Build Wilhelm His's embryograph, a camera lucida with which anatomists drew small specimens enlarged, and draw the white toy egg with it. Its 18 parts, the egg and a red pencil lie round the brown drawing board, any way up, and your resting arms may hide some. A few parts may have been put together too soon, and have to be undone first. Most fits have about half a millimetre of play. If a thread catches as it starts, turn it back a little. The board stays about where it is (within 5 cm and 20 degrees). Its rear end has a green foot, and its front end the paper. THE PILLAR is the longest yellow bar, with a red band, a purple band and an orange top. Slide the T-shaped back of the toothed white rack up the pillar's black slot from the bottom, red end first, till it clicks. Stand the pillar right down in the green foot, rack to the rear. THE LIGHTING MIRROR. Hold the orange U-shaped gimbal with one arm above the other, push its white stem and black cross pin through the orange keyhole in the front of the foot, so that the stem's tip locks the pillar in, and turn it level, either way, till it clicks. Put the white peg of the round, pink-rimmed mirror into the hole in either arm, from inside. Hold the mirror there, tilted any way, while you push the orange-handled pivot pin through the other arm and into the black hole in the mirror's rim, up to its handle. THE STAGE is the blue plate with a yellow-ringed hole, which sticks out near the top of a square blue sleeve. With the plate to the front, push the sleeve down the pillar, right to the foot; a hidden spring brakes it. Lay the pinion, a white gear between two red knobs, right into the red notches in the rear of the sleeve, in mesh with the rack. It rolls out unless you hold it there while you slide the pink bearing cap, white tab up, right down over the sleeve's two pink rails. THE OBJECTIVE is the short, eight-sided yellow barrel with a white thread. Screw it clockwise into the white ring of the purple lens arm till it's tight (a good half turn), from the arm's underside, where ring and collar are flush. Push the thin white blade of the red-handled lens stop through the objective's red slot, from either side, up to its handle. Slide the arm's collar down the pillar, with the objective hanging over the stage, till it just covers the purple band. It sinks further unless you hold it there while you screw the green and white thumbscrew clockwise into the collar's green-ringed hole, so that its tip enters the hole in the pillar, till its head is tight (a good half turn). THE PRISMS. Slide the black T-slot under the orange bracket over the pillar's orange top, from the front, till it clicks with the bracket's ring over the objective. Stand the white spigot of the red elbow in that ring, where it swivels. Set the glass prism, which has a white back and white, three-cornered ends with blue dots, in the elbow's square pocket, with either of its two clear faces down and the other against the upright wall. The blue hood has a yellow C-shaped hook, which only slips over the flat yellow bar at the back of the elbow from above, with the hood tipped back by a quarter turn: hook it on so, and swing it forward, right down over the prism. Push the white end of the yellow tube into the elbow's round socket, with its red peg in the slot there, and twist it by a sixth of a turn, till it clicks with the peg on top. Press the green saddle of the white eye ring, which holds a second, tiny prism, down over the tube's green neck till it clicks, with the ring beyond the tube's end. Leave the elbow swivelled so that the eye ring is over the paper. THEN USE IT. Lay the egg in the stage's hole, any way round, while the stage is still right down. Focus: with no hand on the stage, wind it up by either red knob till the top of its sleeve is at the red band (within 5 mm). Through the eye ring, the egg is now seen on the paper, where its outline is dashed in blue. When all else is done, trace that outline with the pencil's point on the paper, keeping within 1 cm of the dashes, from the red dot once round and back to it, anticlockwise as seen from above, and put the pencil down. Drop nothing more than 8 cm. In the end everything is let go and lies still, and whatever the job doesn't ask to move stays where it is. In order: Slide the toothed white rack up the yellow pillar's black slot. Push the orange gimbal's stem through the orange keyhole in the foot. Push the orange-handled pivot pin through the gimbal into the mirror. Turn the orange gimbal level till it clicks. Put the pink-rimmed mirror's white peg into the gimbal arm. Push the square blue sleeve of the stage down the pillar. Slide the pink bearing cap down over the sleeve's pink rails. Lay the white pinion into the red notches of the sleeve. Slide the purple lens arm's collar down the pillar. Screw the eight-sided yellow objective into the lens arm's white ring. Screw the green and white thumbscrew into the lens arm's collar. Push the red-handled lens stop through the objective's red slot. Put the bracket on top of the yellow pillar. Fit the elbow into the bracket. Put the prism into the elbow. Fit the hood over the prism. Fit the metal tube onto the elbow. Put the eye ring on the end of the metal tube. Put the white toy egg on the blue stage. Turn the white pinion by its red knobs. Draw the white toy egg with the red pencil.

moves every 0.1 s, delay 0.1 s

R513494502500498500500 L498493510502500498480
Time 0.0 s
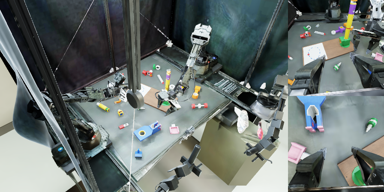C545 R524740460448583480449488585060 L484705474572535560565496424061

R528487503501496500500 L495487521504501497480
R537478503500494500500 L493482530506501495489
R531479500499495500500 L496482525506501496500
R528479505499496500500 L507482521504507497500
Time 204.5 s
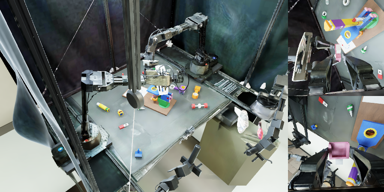C545 R507697483490584447541552575049 L516688477491563577514577438022

L501509507
L500507506
L501507505
L501510504
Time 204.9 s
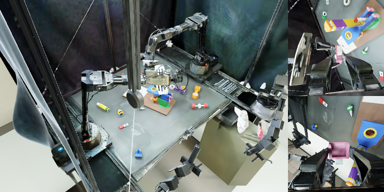C545 R507697483490584447541552575049 L515689479491563577514577438022

L501510505
L500509504
L500508504
L501507503
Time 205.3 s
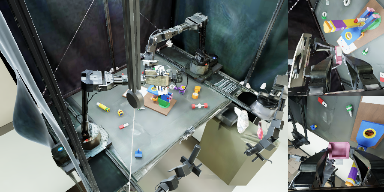C545 R507697483490585447541552575049 L515690480492563577514577438022

L501506502
L501506502
L501506501
L501504501
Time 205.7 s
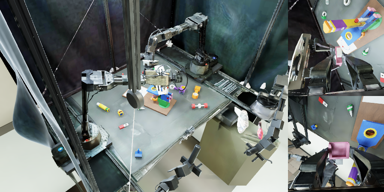C545 R507697483490584447542552575049 L515691481491563577514577438022

L501503499
L501502499
L501501499
hold
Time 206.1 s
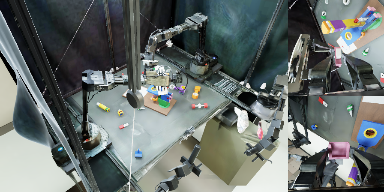C545 R507697483490584447542552575049 L515692481491563577513577438022

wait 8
L500500499500500501477
L500500500500500501477
L500499501501500501489
L500499500500500500489
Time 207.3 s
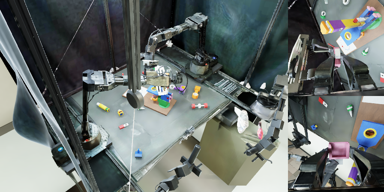C545 R507697483490584447542552575049 L515693481490564577513577438011

L500499501500500500489
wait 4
R501500500500500500514
R501499500500500500512
R501500501500500500510
R501500502
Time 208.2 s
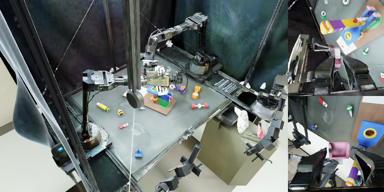C545 R507697483490584447542552575059 L515693481490564577513577438011

R502489509501500499500
R504479517
R508469518500498502500
R510463516500497505500
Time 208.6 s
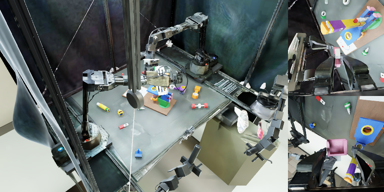C545 R509694485493585448542550576060 L516692481491564577513577438011

R522471510501492507500
R532479505502488509500
R534488502503487509500
R538493501504485509500
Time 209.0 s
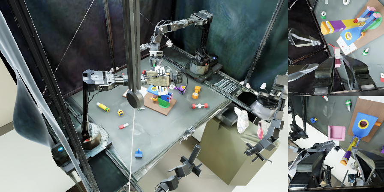C545 R516685488491585448531552579060 L516692481491563577513577438011

R540497503505484509500
R531498503504488508500
R531501504505486508500
R534504506506483509500
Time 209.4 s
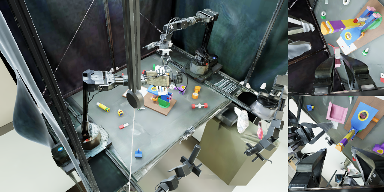C545 R529682488491586450511551585060 L516692481491564577513577438011

R538506506506481509500
R538507506507480509500
R535510506507480509500
R532512507507480509500
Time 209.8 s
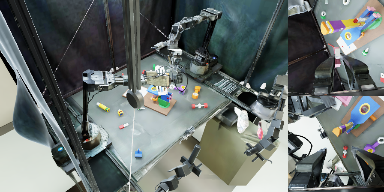C545 R542683490492588453485545588060 L516692481491564577513577438011

R530515506508480508500
R528515505508480509500
R526516505508480508500
R524517505508480508500
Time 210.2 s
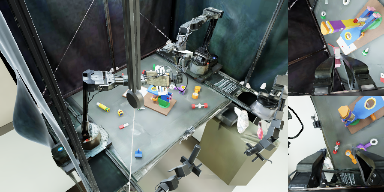C545 R552686491493591459459535584060 L516692481491564577513577438011

R522517504508480508500
R521517504508480508500
R519518503508480507500
R518518502508480507500
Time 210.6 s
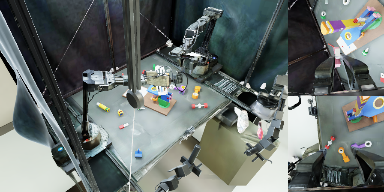C545 R561690492494593464436524573060 L516692481491564577513577438011

R517519502509480507500
R517520502509480507500
R516520501509480507500
R515519500509480506500
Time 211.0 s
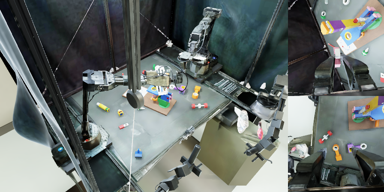C545 R567695493494595471418512556060 L516692481491564577513577438011

R514519500509479506500
R513521500510479506500
R513522499510480506500
R513521499510480506500
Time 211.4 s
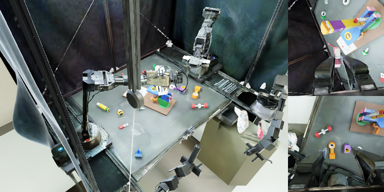C545 R572699492493597477406501534060 L516692481491564577513577438011

R513521499510480506500
R513520498510480506500
R512520497510479506500
R512520497510479506500
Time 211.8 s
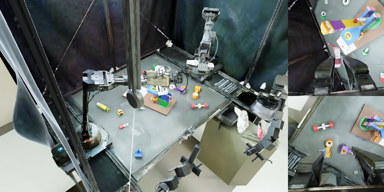C545 R577704491491598484401492509060 L516692481491564577513577438011

R512520497510480506500
R512520497510480506500
R512520497510479506500
R512519497510479507500
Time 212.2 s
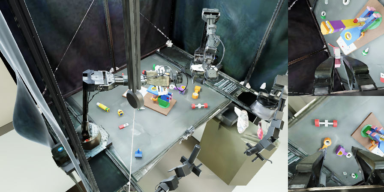C545 R582709489487599490403485482060 L516692481491564577513577438011

R513519497510480507500
R512519497510480507500
R512518498509479506500
R512517498509479506500
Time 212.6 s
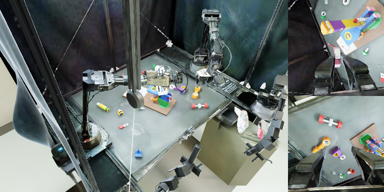C545 R586714487481598496412481457060 L516692481491564577513577438011

R513517498509480507500
R513518498510480507500
R513518498510479507500
R513516498509479507500
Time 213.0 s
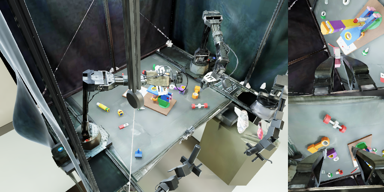C545 R591719485475597499427481434060 L516692481491564577513577438011

R513515498509479507500
R513515498509479507500
R513515498509479507500
R514514497509480507500
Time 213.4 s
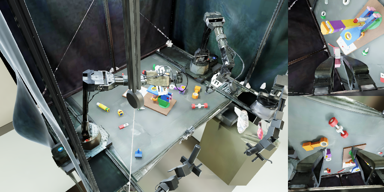C545 R596723484469595501448484416060 L516692481491564577513577438011

R514514497508480507500
R514513497508479507500
R514512497508479508500
R515512497508479508500
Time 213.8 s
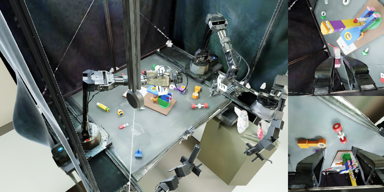C545 R602727483462592501472489405060 L516692481491564577513577438011

R514514496508479507500
R512515495507479507500
R504516496505486506500
R498515498504492504500
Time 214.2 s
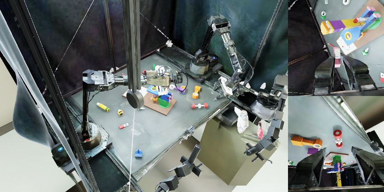C545 R607731482455589498496496400060 L516692481491564577513577438011

R493514502503496503500
R492514504503497503500
R492513504503498503500
R492513504504498503500
